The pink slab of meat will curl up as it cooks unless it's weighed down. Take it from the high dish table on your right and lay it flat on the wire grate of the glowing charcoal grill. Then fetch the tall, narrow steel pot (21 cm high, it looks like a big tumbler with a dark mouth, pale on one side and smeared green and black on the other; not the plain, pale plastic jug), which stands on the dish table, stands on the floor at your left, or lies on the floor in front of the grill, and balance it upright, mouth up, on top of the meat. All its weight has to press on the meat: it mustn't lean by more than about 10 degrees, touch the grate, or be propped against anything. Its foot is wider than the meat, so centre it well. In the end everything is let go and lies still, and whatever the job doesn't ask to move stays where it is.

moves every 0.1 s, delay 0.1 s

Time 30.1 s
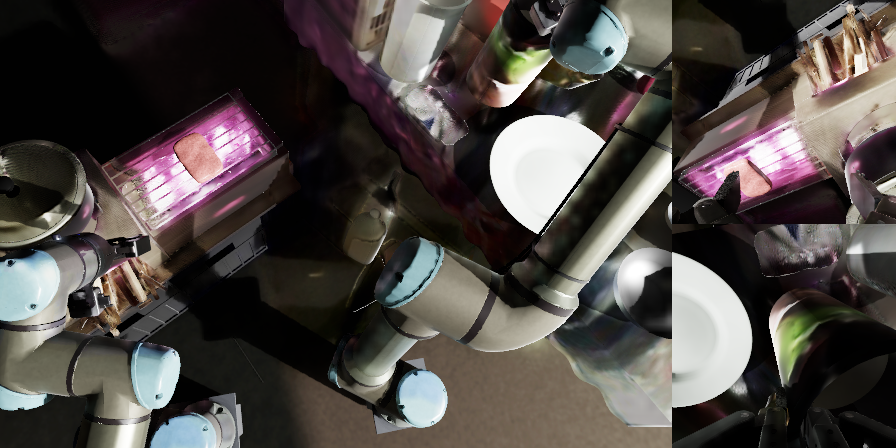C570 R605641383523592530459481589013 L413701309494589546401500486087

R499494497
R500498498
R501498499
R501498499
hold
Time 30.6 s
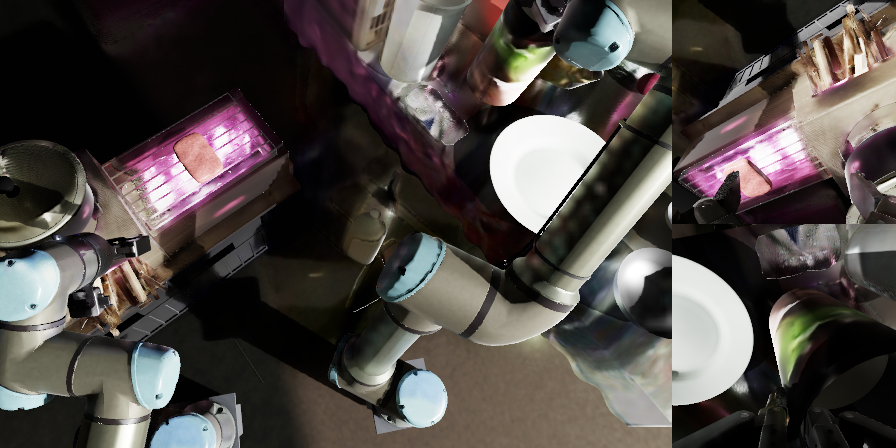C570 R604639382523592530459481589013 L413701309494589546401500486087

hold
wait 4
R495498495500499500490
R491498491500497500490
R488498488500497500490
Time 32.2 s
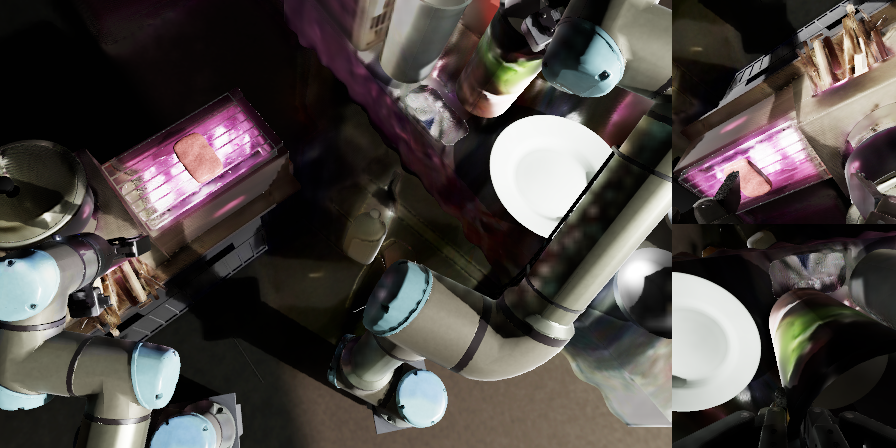C570 R596636373522592533452481586013 L413701309494589546401500486087

R491499492
R490499492500498500490
R489499493500497500490
R486500490500496500490
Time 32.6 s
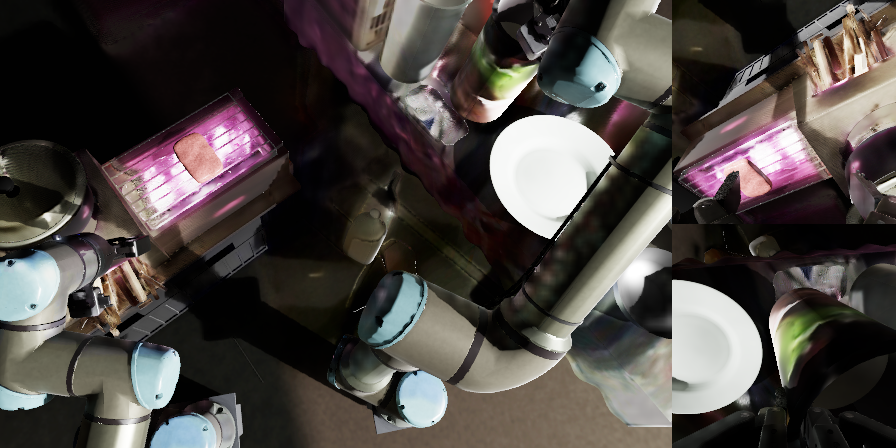C570 R593636370521592533450481584013 L413701309494589546401500486087

R487500490500496500490
R487499490500497500490
R487499491500497500490
R488500492
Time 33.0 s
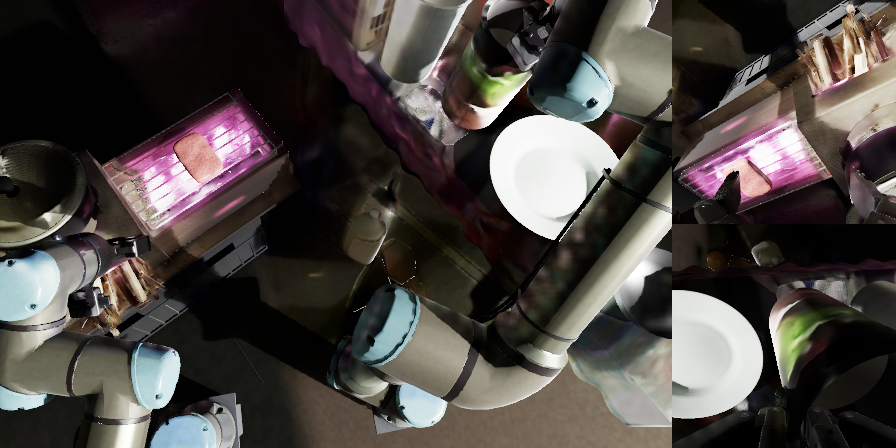C570 R588635366519592534446481582013 L413701309494589546401500486087

R488501493499497501490
R487501494500496501490
R485502493500495500490
R484501493500496500490
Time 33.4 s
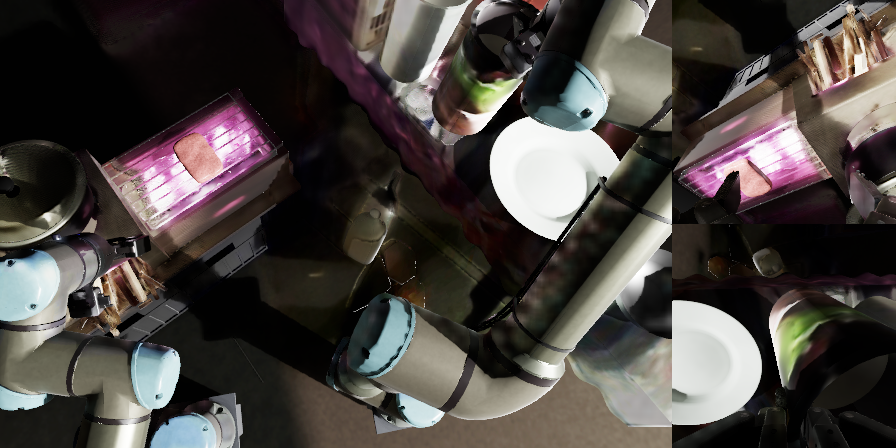C570 R583635363517592535442481579013 L413701309494589546401500486087

R485501493500496500490
R485501493500496500490
R485501493500496500490
R488501495500497500490
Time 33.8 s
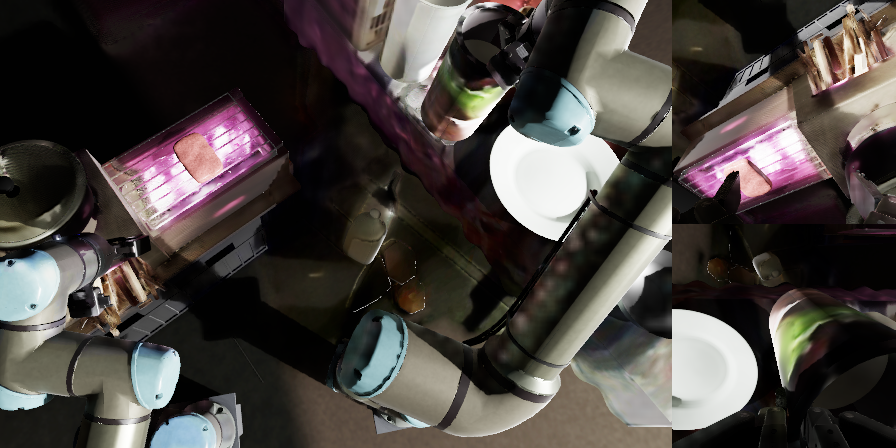C570 R578635360516592536438481576013 L413701309494589546401500486087

R488502496499496500490
R486503496500496500490
R484503496500495500490
R484503495500496500490
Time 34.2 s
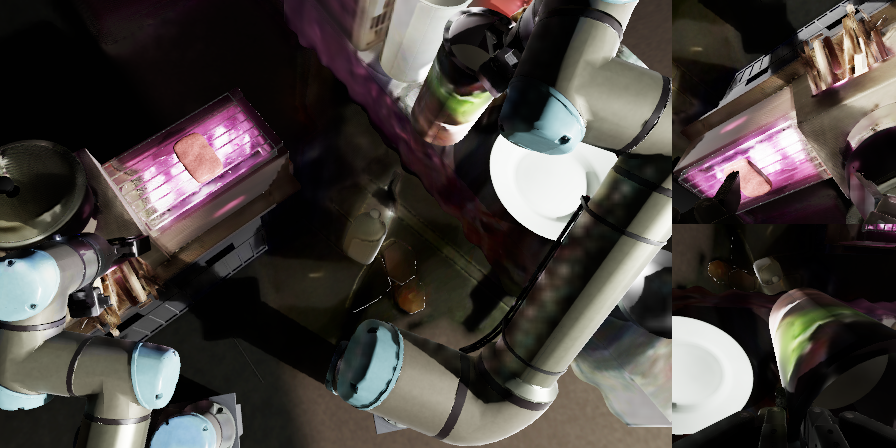C570 R574636358514592536435481574013 L413701309494589546401500486087

R484502495500495500490
R484503495500496500490
R484503495500495500490
R485503497500496500490
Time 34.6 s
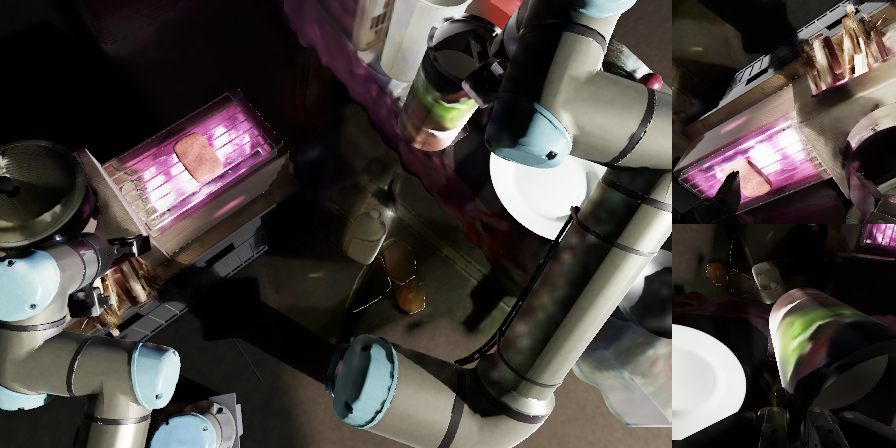C570 R568636356513592537431481570013 L413701309494589546401500486087

R485503498500496500490
R484504499500496501490
R483505498500495501490
R483505498500495500490
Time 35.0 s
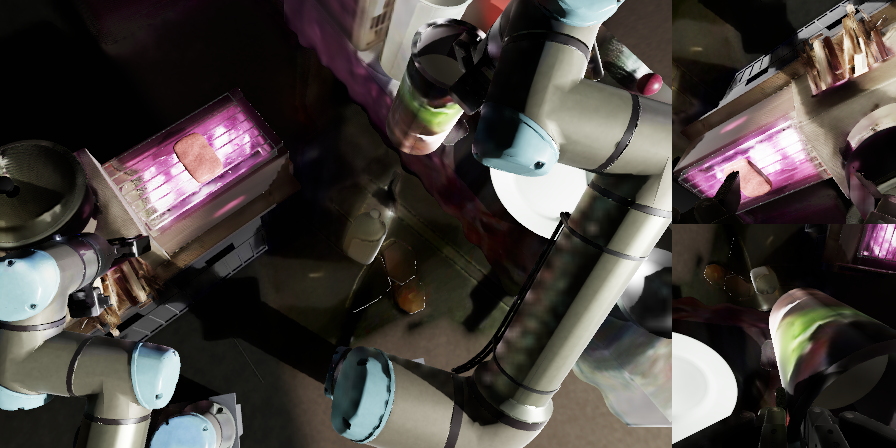C570 R563637355510592538428481567013 L413701309494589546401500486087

R483504499500495500490
R484504499500496500490
R484505499500495500490
R485505499500496500490
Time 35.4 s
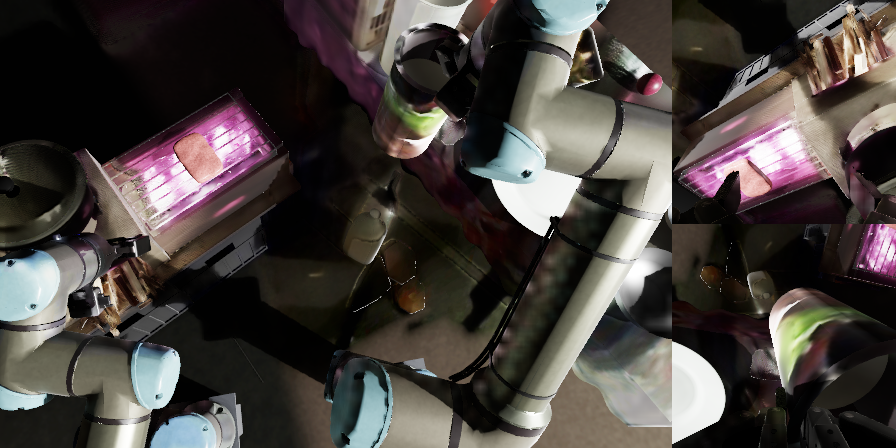C570 R557639354508592538424481562013 L413701309494589546401500486087

R485505501500495500490
R485505502500496500490
R483506502500495500490
R484506502499496500490
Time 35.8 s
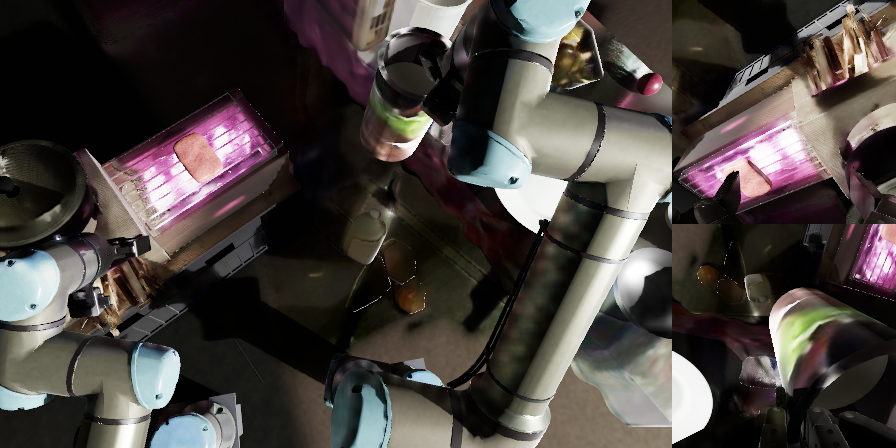C570 R551640354506592539420481557013 L413701309494589546401500486087

R484507502499495500490
R484507503500495500490
R484507503500495500490
R485506503500496500490
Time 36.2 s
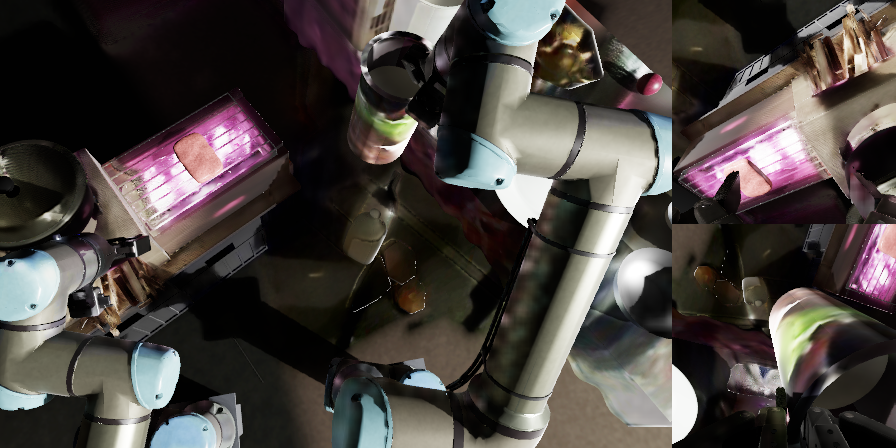C570 R545643354504592539417481552013 L413701309494589546401500486087

R485507504500496500490
R486508506500496500490
R485508506500496500490
R485507506500495500490
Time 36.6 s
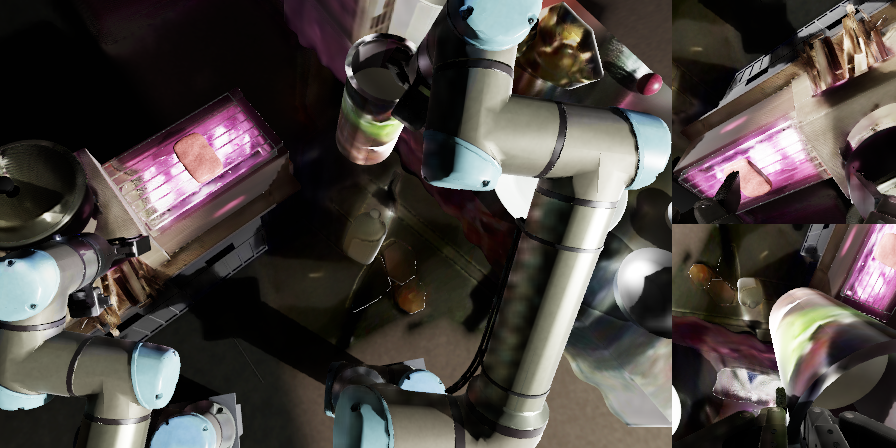C570 R540644355502592539414481548013 L413701309494589546401500486087

R485509506499495500490
R485509506499495500490
R485509506499496500490
R486508506500496500490
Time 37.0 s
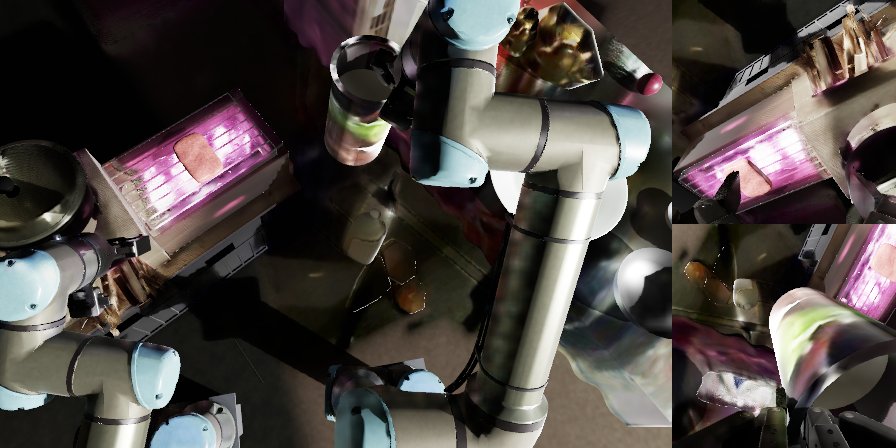C570 R535647357500592539412482543013 L413701309494589546401500486087

R486508507500496500490
R486509507500496501490
R485509507500496501490
R486509507500496500490
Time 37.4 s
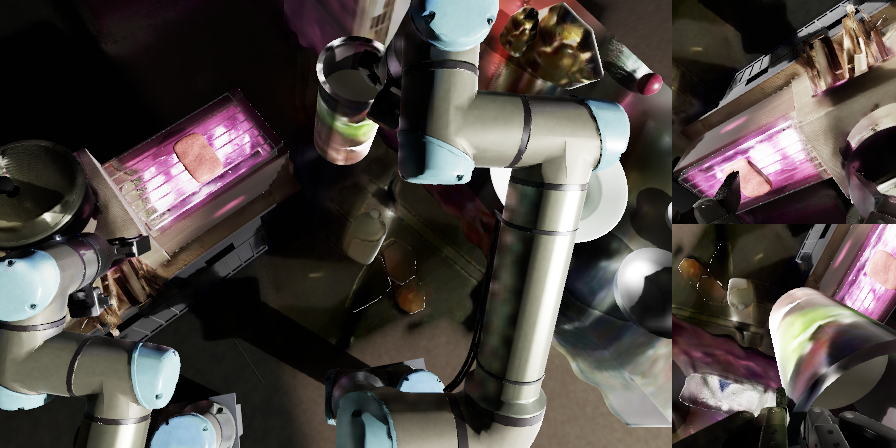C570 R531649359498592539410481539013 L413701309494589546401500486087

R485509507500495500490
R486509507499495500490
R485509507499496500490
R486509507499496500490
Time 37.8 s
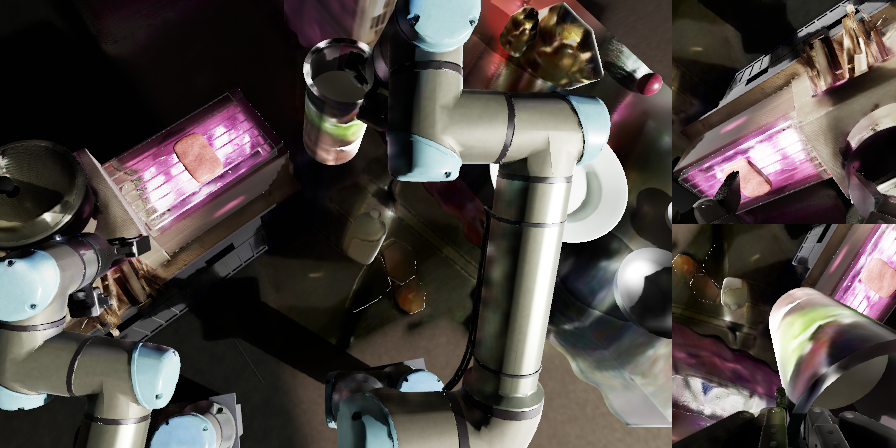C570 R525652361496592539408481534013 L413701309494589546401500486087

R486508506500496500490
R486509506500496500490
R485509507500496500490
R485509507500496500490
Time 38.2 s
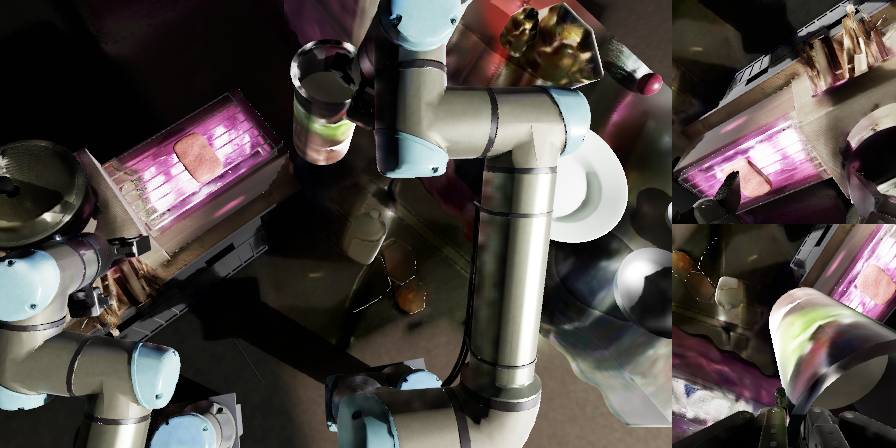C570 R520654363494592539406481529013 L413701309494589546401500486087

R485509507499495500490
R485509507499496500490
R485509507500496500490
R486508506500496500490
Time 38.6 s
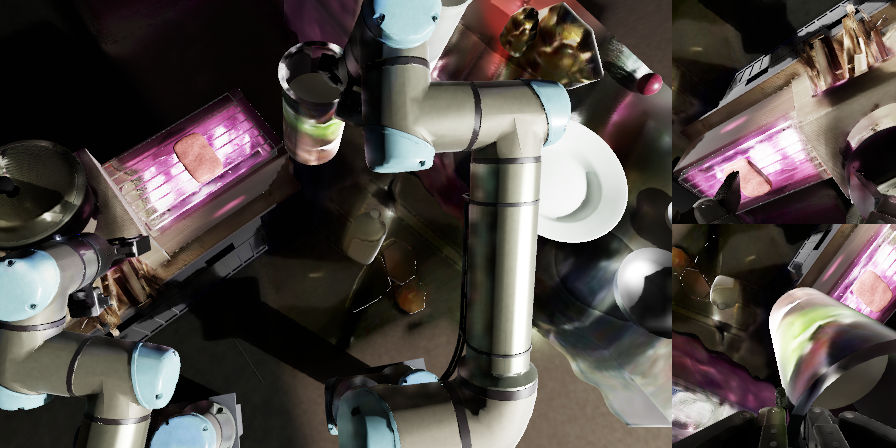C570 R515657365492592538405482525013 L413701309494589546401500486087

R486509506500496500490
R486508507499496500490
R485508507500496500490
R485509507500495500490
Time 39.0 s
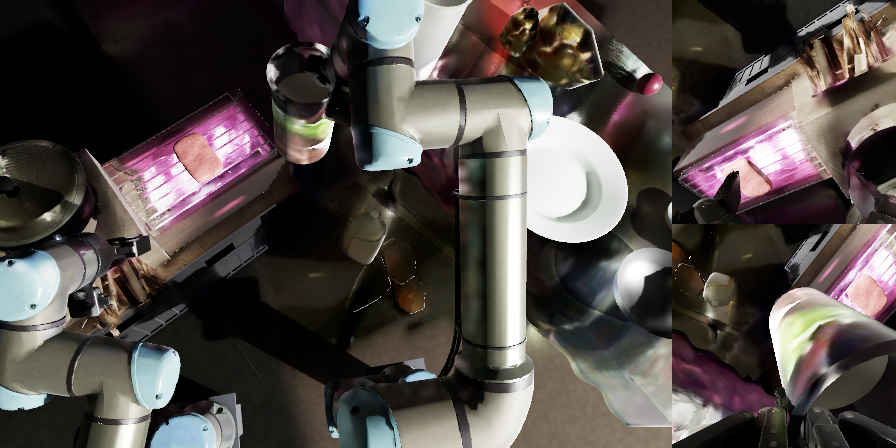C570 R511659367490592538404482520013 L413701309494589546401500486087

R485508506500495500490
R485510506499495500490
R485509506499496500490
R485508506500496500490
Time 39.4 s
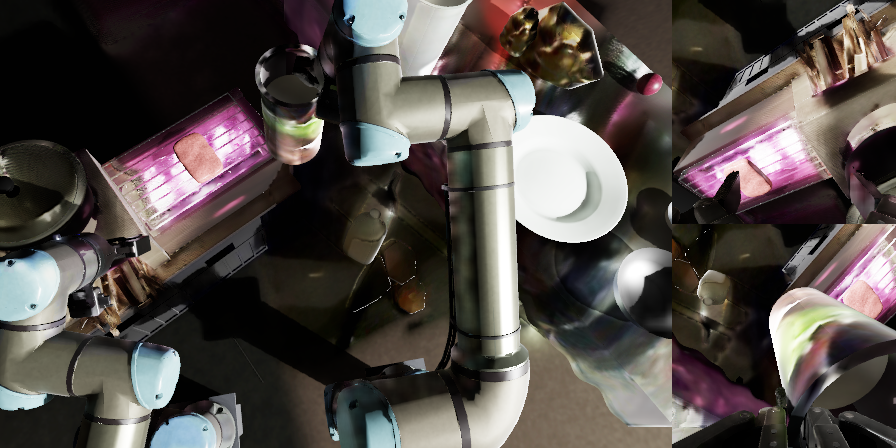C570 R506662369488592537403482515013 L413701309494589546401500486087

R485508507500496500490
R485508507500496500490
R485509507500496501490
R485508506500496501490
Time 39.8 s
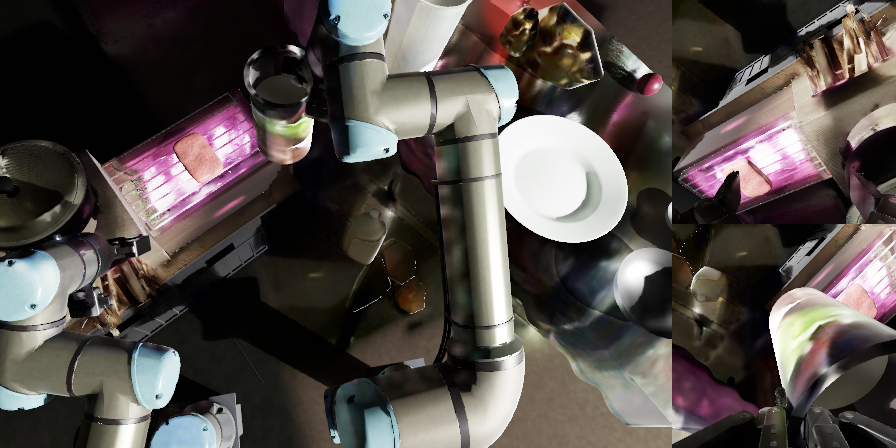C570 R501664371487592537402482510013 L413701309494589546401500486087

R485509506500495500490
R485510506499495500490
R485509507500496500490
R486508506500496500490
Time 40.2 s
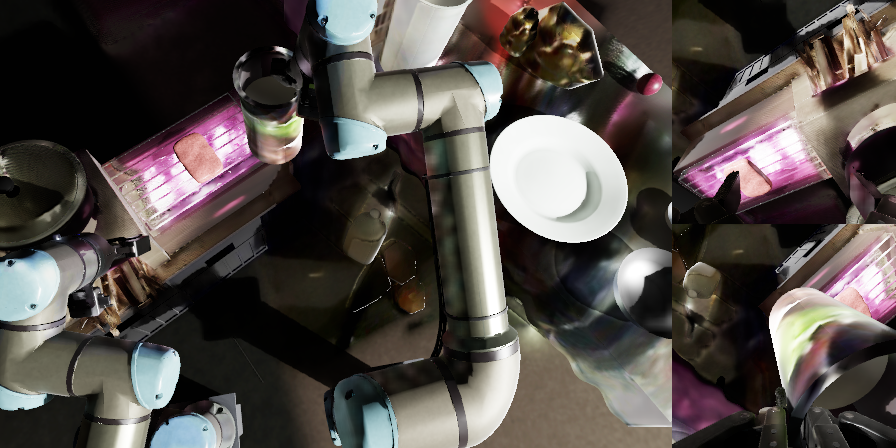C570 R495667373484592535402481504013 L413701309494589546401500486087

R485507506500496500490
R486509506499496500490
R485508507500496500490
R485508506500496500490
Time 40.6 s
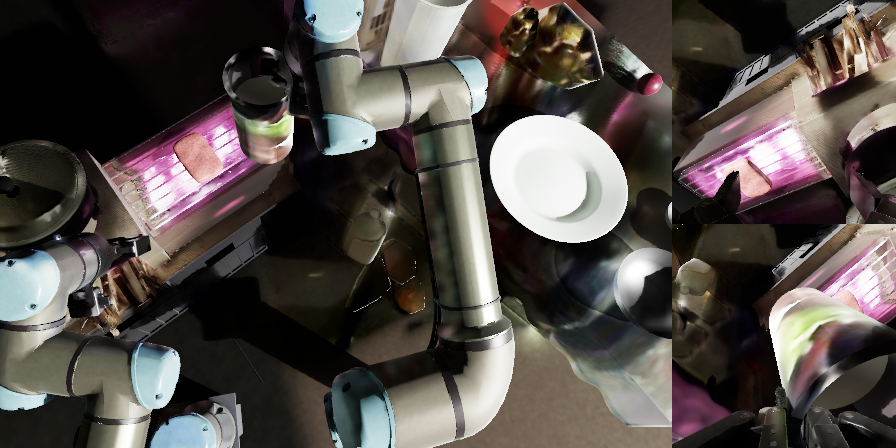C570 R490670375482592535402482499013 L413701309494589546401500486087

R485508506500495500490
R485509506500495500490
R485508507500495500490
R485508506500496500490
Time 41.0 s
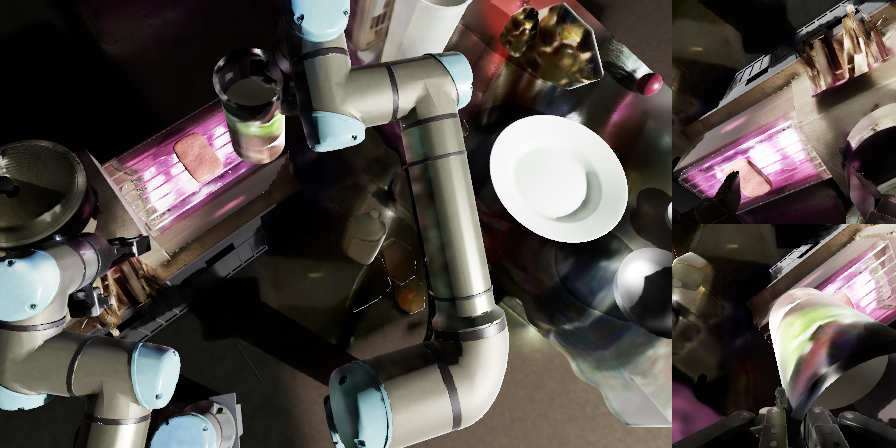C570 R486672376481592534402482494013 L413701309494589546401500486087

R485508506499496500490
R485508506500496500490
R485508507500496500490
R485509506500496500490
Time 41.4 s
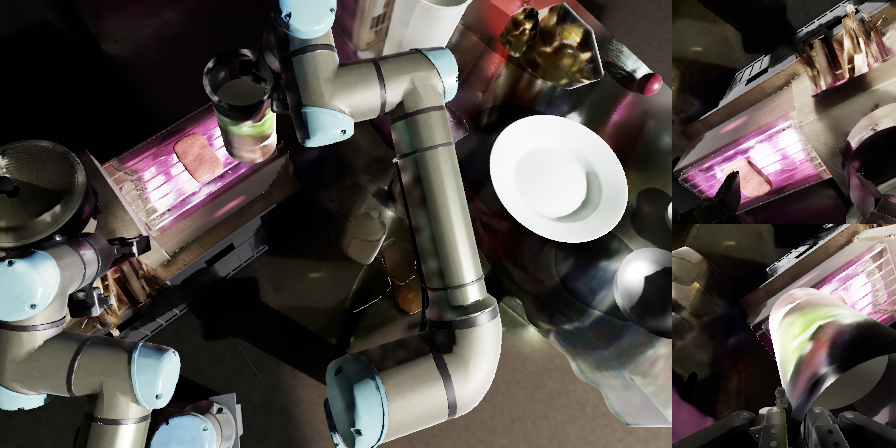C570 R480674379479592533402482489013 L413701309494589546401500486087

R485509506499496500490
R484508506500496500490
R484508506500495500490
R485508506500496500490
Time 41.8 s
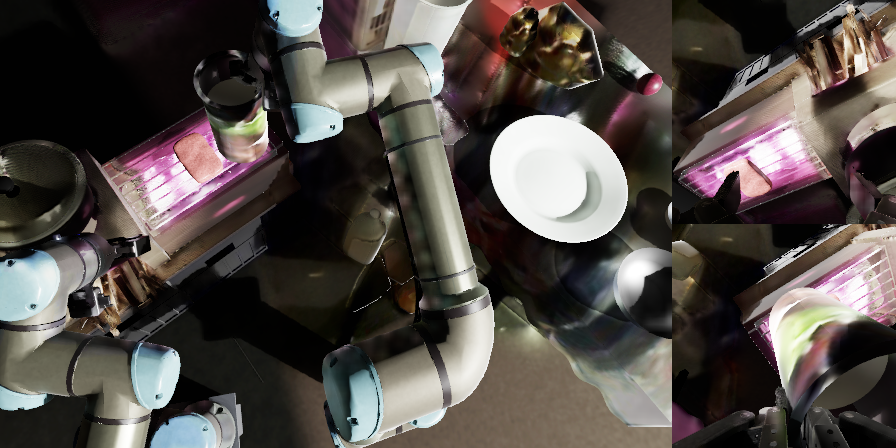C570 R476677380478592532403482484013 L413701309494589546401500486087

R486508506500496500490
R486508506500496500490
R485508506500495500490
R485508506499495500490
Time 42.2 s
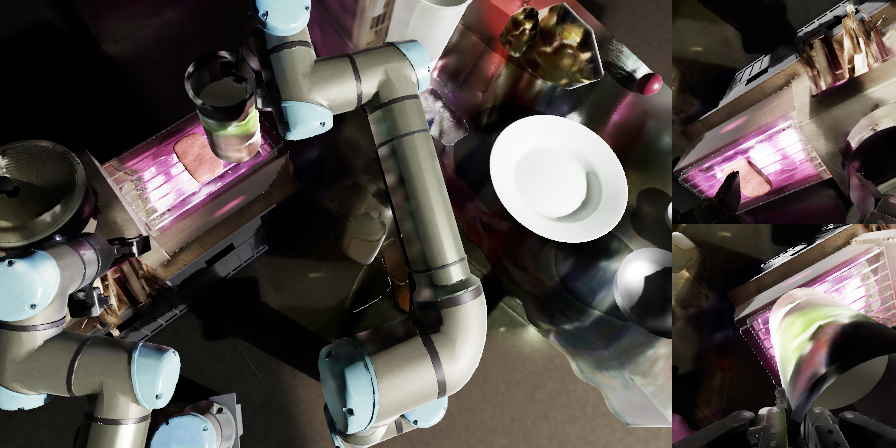C570 R470680382476592531404482478013 L413701309494589546401500486087

R484508506500496500490
R485509506500496500490
R484509506500496501490
R486508506499496500490
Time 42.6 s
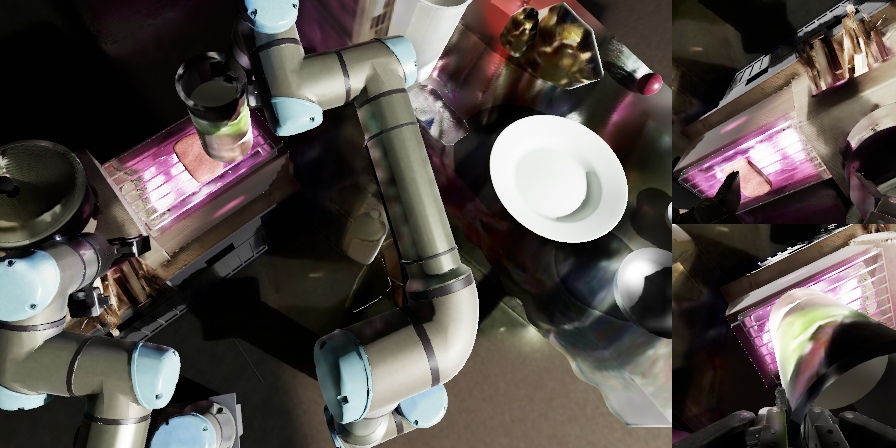C570 R465682384474592529405482474013 L413701309494589546401500486087

R485508505500496500490
R486509505500496500490
R486511505500496500490
R486512505499496500490
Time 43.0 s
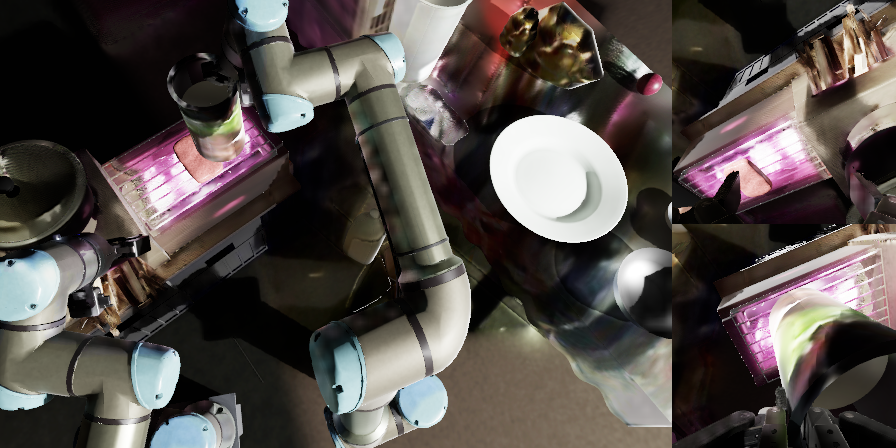C570 R461684386473592528406482470013 L413701309494589546401500486087

R485510505500496500490
R485510506500496500490
R485510506500496500490
R487509505500496500490
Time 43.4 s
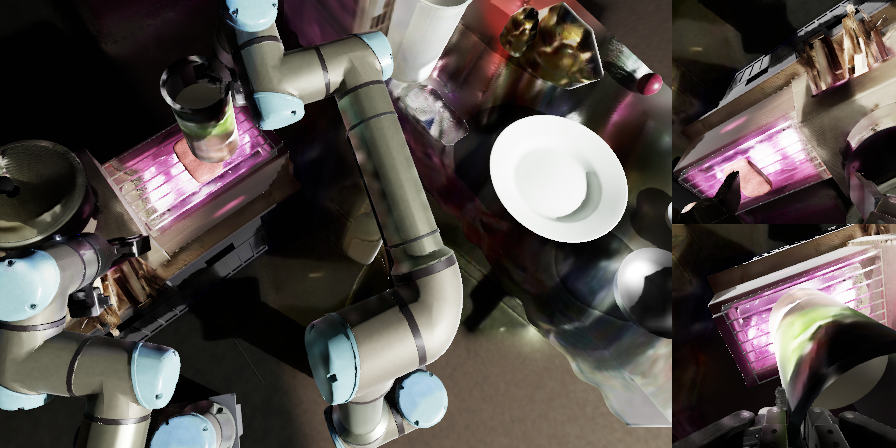C570 R456688388472592527408482465013 L413701309494589546401500486087

R487510504500496500490
R487511504500497500490
R487512505499497500490
R487512505499497500490
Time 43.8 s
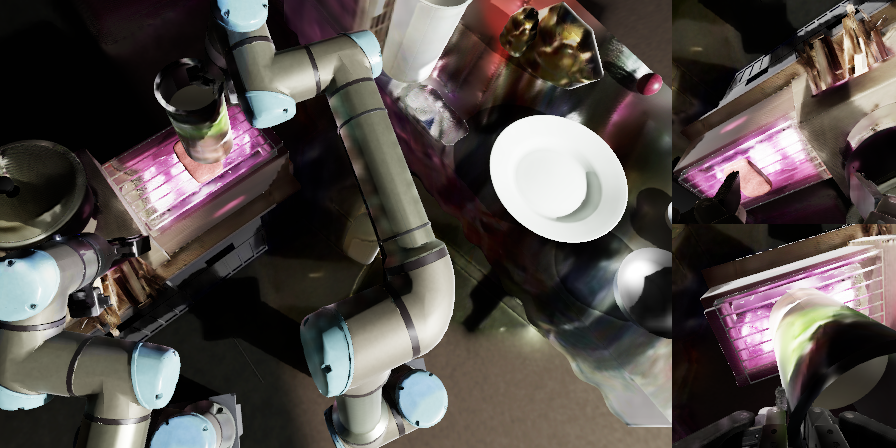C570 R451691389471592526410482461013 L413701309494589546401500486087

R487513504500497500490
R487514503500497500490
R489511503
R490512503499497500490
